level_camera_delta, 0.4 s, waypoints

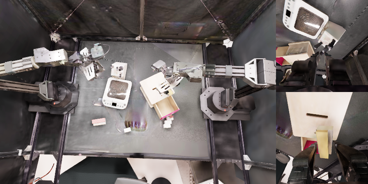R 156 827 259, -1 100 -5, 80 4 60, 38. L -178 758 347, 48 86 16, -30 -1 95, 8. Camera 996, 0 96 28, 100 0 0

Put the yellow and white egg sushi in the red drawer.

R508506444504514498483 L500500500500500500499
